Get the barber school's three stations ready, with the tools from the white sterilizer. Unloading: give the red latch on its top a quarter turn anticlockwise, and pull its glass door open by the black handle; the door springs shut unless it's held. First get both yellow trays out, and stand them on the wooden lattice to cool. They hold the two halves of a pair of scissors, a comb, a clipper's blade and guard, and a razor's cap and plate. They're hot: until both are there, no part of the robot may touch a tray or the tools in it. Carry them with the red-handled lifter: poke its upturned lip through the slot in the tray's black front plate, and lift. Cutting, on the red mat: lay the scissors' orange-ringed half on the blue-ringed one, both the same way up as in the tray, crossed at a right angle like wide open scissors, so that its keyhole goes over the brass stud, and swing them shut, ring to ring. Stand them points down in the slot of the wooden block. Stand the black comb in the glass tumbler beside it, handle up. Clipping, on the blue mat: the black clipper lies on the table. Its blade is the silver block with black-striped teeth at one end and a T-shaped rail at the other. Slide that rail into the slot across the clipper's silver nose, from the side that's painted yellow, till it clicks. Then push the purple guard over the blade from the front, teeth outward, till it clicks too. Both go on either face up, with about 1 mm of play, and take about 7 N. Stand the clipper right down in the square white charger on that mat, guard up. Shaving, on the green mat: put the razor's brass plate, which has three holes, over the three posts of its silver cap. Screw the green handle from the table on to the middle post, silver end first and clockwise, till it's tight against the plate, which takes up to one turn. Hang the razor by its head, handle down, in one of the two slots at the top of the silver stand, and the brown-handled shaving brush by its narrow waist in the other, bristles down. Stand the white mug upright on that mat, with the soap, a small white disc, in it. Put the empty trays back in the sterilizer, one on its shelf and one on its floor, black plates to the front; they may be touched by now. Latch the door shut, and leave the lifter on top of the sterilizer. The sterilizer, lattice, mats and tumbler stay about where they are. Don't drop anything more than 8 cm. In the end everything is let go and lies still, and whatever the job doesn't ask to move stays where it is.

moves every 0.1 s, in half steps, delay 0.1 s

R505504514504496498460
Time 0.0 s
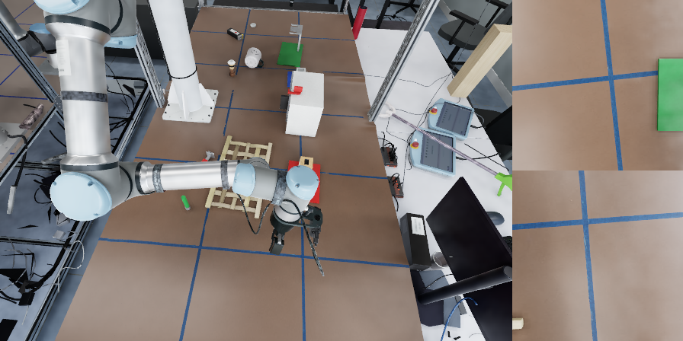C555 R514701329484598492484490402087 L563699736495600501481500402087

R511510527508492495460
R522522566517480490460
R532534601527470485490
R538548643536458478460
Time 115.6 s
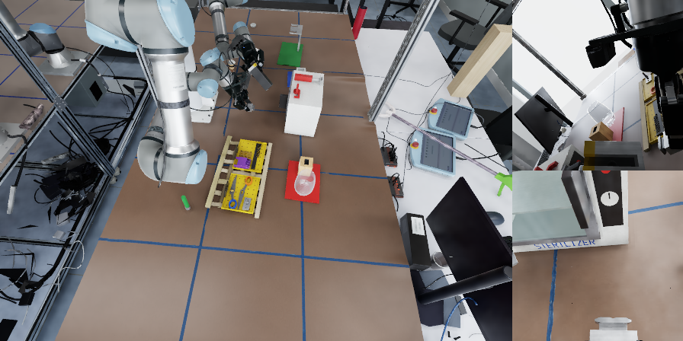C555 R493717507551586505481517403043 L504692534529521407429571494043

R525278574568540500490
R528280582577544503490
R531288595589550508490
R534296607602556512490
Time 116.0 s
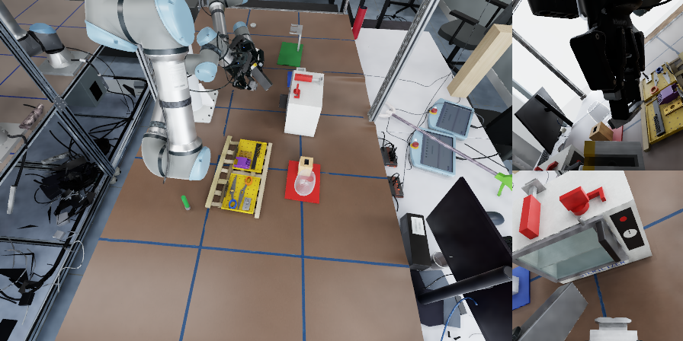C555 R496690516554582519466542416043 L504692534529521407429571494043

R537338619611558522490
R540378625617558527490
R537436617609552530490
R532482607599544531490
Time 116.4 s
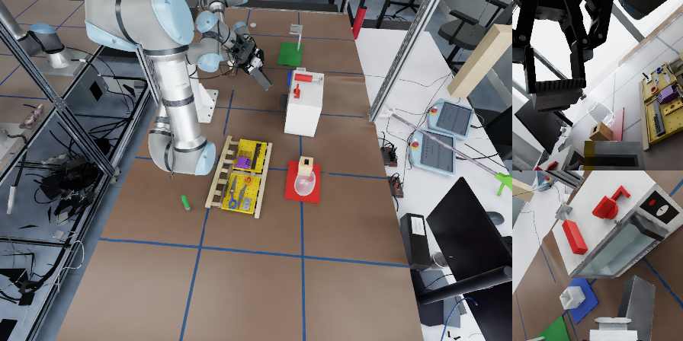C555 R501669531556571543444571457043 L504692534529521407429571494043

R518514583579532527490
R506534562560524520490
R494538539540516514490
R486536521523510510490
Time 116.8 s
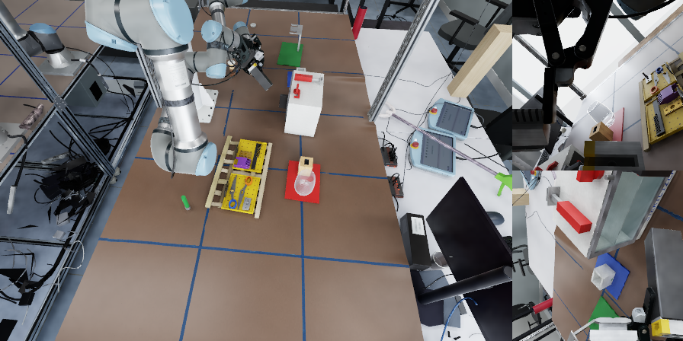C555 R504670540556561556433573486043 L504692534529521407429571494043

R485528511513506505490
R486520505506502503490
R490512503
R494508501
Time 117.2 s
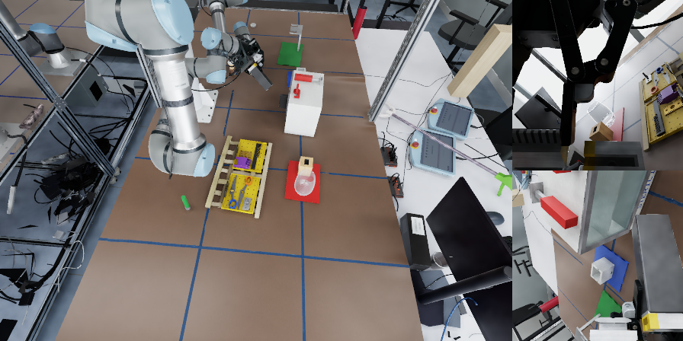C555 R502673542556559559431572494043 L504692534529521407429571494043

R496504500
hold
hold
hold
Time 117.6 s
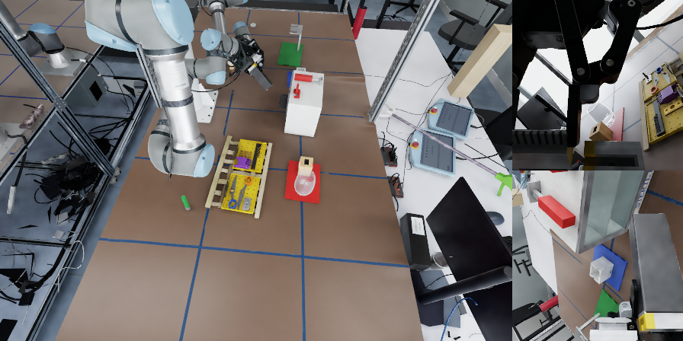C555 R502674542556558559431572494043 L504692534529521407429571494043

R498504500
R496504500
R494506501
R494506501502498498490
R496506500
R498504500
hold
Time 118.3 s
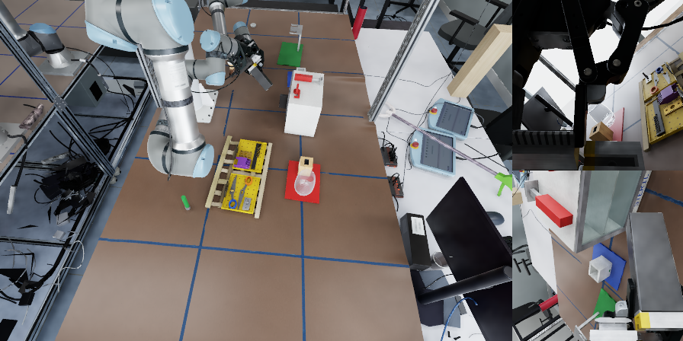C555 R501675542555558560431572494043 L504692534529521407429571494043

hold
hold
hold
hold
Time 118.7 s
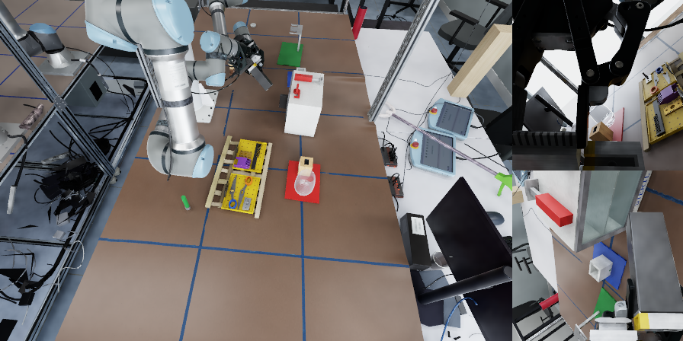C555 R501675542555557560431572494043 L504692534529521407429571494043

hold
R496502500
R492506501
R488508501
R486510499
R484514500
R484516500
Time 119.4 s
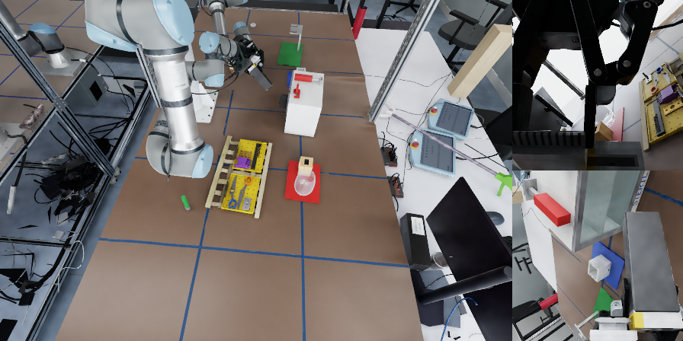C555 R500676542556557560431573494043 L504692534529521406429571494043

R480520498
R478524500
R474526498
R474526498
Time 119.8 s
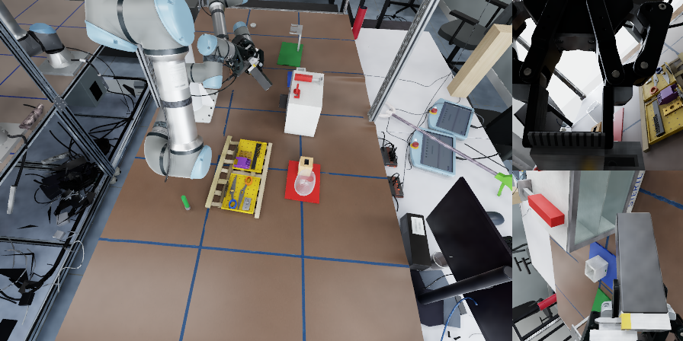C555 R498678542556557560432573494043 L504692534528521406429570494043

R476524498
R478522498
R480520500
R484516500
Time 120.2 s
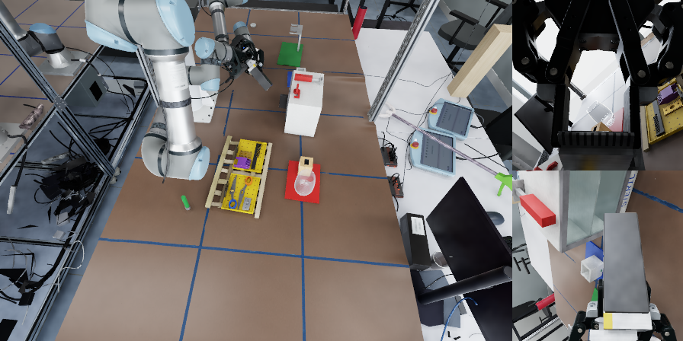C555 R495681542556557560432573494043 L504692534529521406429571494043

R486514501
R488512501
R490508501
R494506501
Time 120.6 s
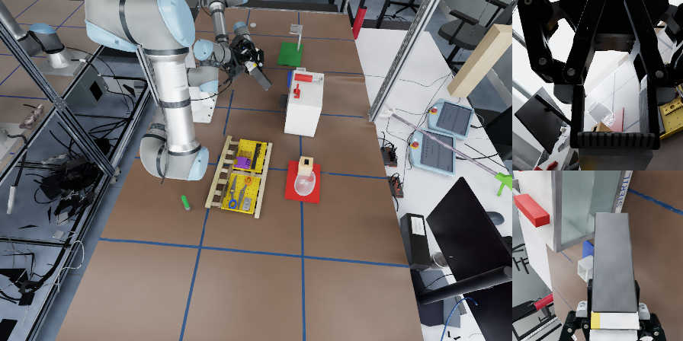C555 R493683542556557560432573494043 L504692534529521407429571494043

R496504500
R496504500
R496504500
R496504500
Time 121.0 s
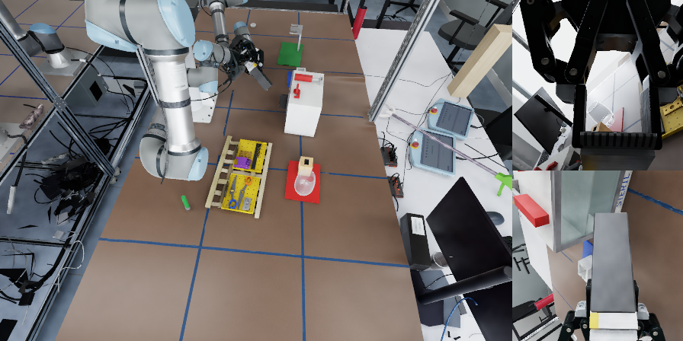C555 R493683542556557560432573495043 L504692534528521406429570494043

R496502500
R496502500
R496502500
R496502500
R496502500
R496502500
R496502500
R496502500498500502514
R496502500498500502514
R496502500498500502514
R496502500500500502514
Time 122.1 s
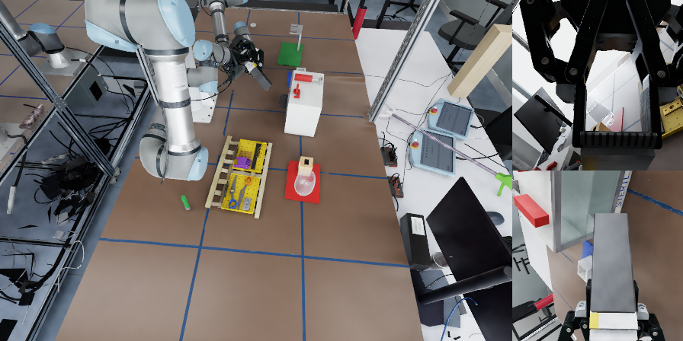C555 R493683542556557560432573494043 L504692534528521406429570494043

R489494493500500502513
R484484483
R466466459500502504500
R450452436501504506500
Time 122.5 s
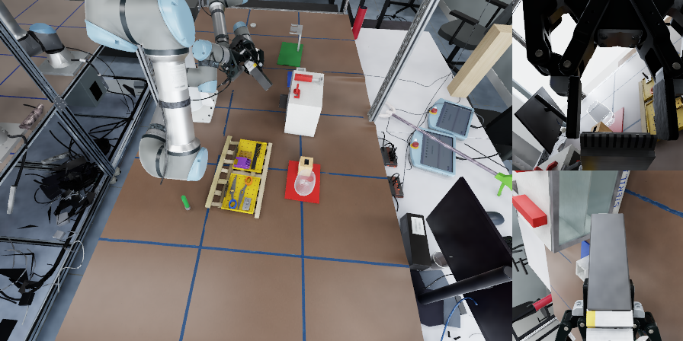C555 R491682541555558560431572494056 L504692534529521407429571494043

R453468408504516522500
R463490387507528535500
R479526359511548557500 L497504492499500508490
R490556336515562575500 L493510487498500516490
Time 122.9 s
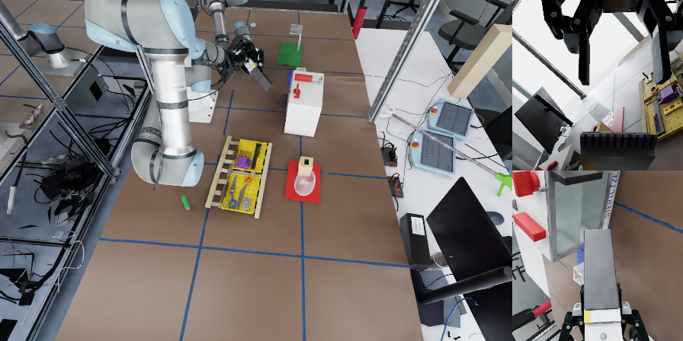C555 R487679531554561558426567499056 L504692535529521407429571494043

R501576315518578587500 L485526471495500537490
R505590301517590595500 L480540458493502555490
R506596292515600595500 L475546452492502563490
R508598286511606595500 L475548450492502567490
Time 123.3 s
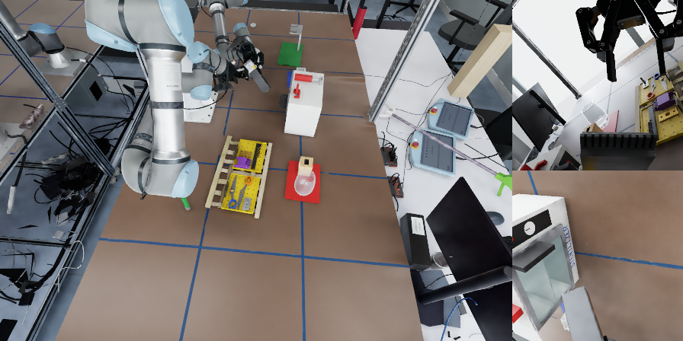C555 R486688511546575547411538527056 L503694532526523406421561493043

R508600284507612590500 L478542456494500559490
R508600284504616586500 L480536462495500549490
R507600282497620579500 L485528471498500538490
R507602282493624575500 L488522477499500528490
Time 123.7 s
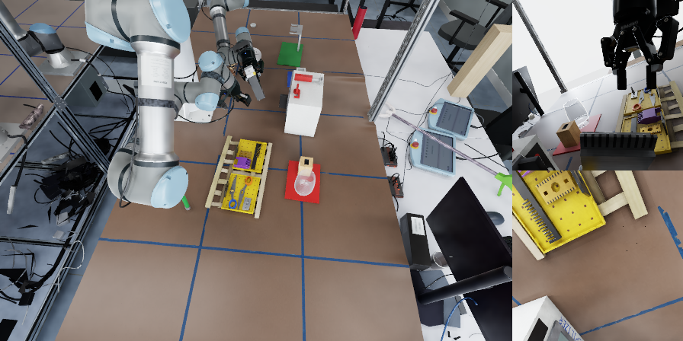C555 R487700485533589532424504565056 L500699526519525405408539492043

R506600285488626567500 L492514483498500520490
R506598288484626562500 L495510488499500514490
R504588311481614552500 L497508492499500510490
R504578331480602544500 L498504496
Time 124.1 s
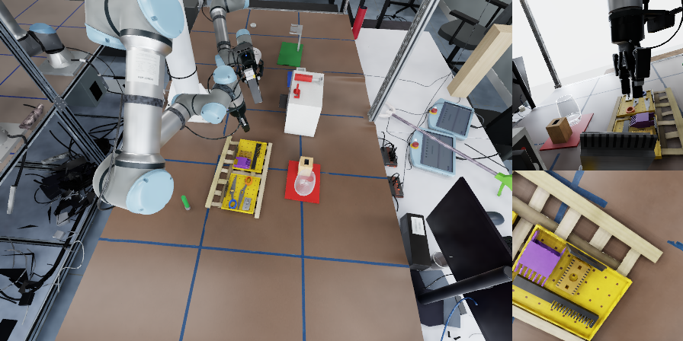C555 R488714457515598513473491596056 L499701524517526405405530492043

R503562365483582534500 L498502498
R502548391487566527500
R503534421490550519500
R500526442491536515500
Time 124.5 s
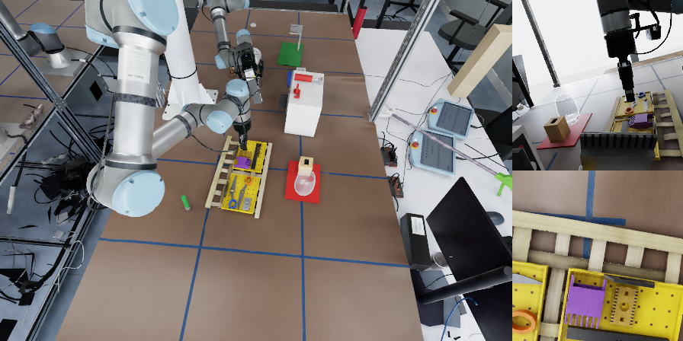C555 R489721442505600504504496600056 L499702524516526405404528492043

R500518460493526511500
R501512472495518507500
R500506484498510504500
R501502492498506502500
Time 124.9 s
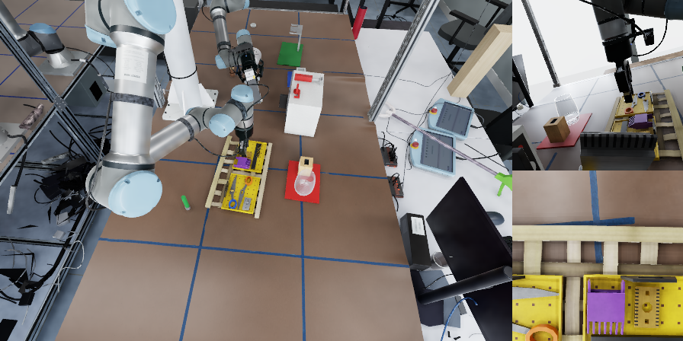C555 R489723436500600500517500599056 L499702524516526405404528492043

R502500496
hold
hold
hold
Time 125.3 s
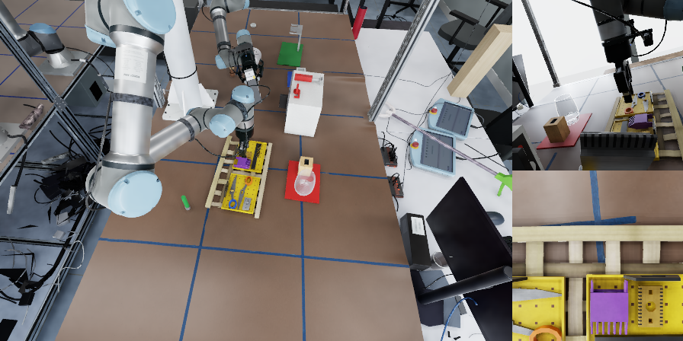C555 R489724436500600500518500598056 L499702524516526405404528492043

hold
hold
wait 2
R496514500500500500505
R492526501500500500505
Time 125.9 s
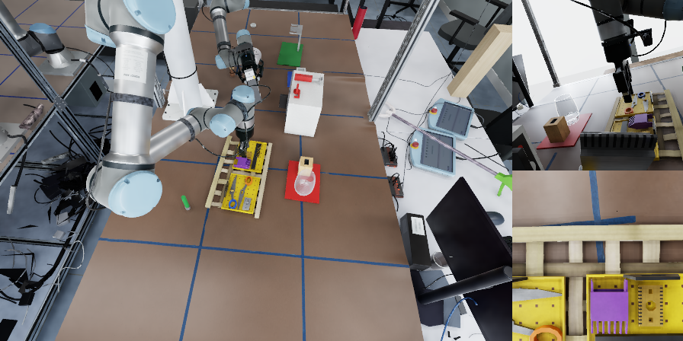C555 R489723436500600500519500598056 L499702524516526405404528492043

R486558503502500500505
R480586504502500500505
R480598502
R482602502
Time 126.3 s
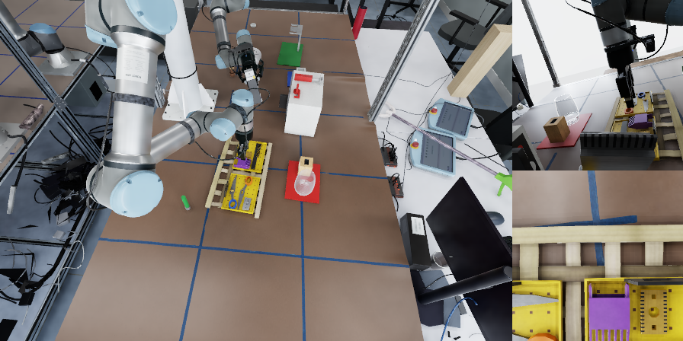C555 R487731436500600501519500598061 L499702524516526405404528492043

R486588501
R490576501
R494556503
R498542502
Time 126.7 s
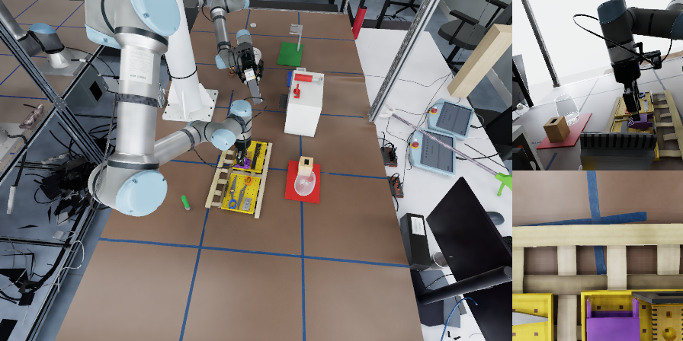C555 R486740436500600501519499598061 L499702524516526405404528492043

R498530500
R500522500
R500514500
R500508502
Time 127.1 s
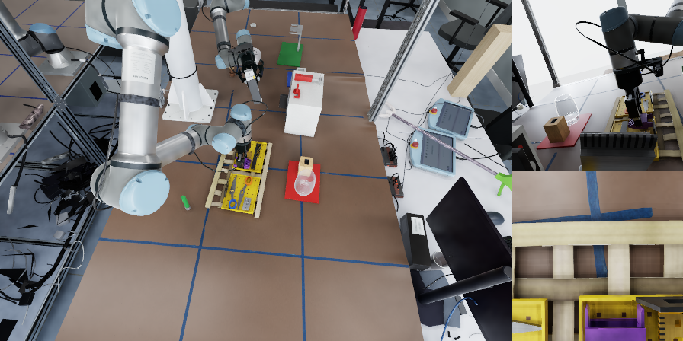C555 R486744436500600501519499598061 L499702524516526405404528492043

R498504502
hold
hold
hold
R500500500500498500460
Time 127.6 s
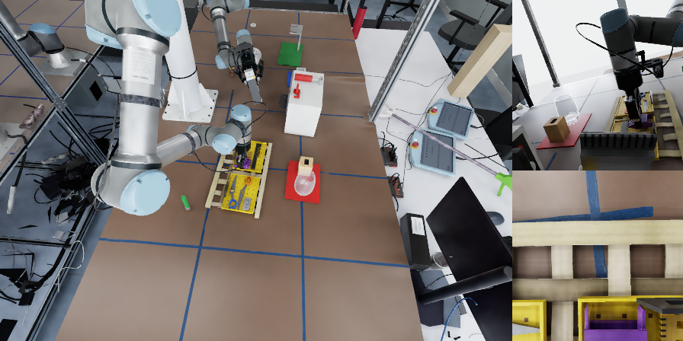C555 R486745436500600501519499598061 L499702524516526405404528492043

R500500500500498500460
R500500500500498500460
hold
R500500500500500500460
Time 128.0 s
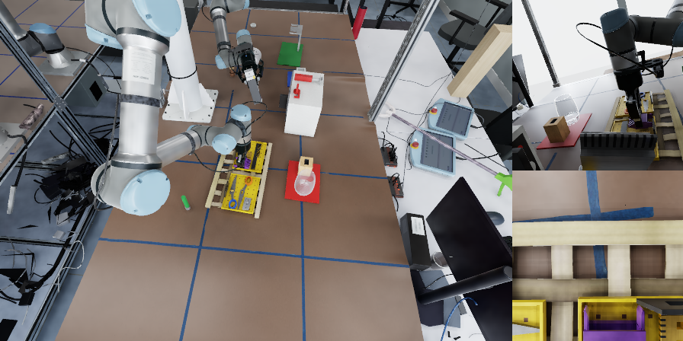C555 R486745436500600501519499598050 L499702524516526405404528492043

R500500500500500500460
R500486500500500500460
R500470500
R502438516500494496490
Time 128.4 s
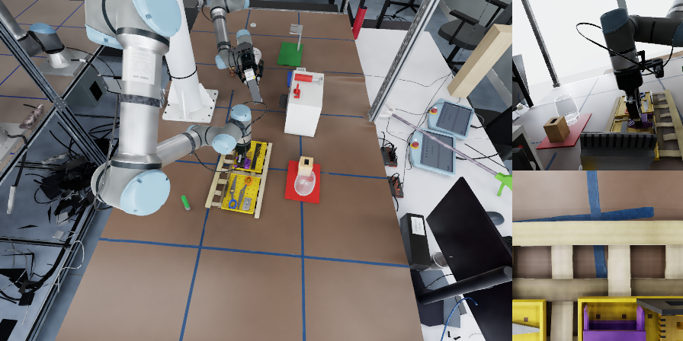C555 R486744436500600501518499598050 L499702524516526405404528492043

R503408532501488492490
R507388570504476482490
R512376601505464471490
R513368633509452463490
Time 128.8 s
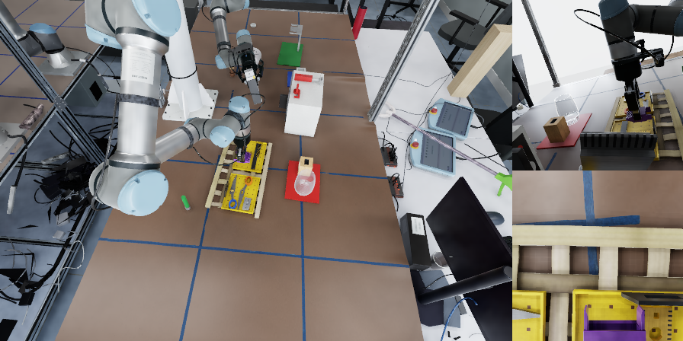C555 R486735440503600502514498599050 L499702524516526405404528492043

R515364653510444459490
R516360667510438455490
R514358673510434453490
R513360680509428451490
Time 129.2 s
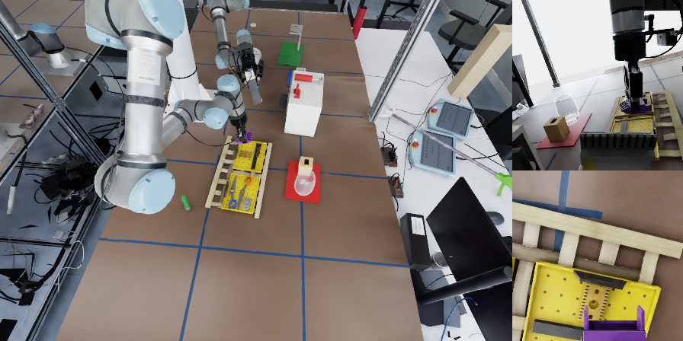C555 R488720458518598508491494599050 L499702524516526405404528492043

R513360682509422451490
R510364686507416449490
R508366688507412449490
R506370690509406447490
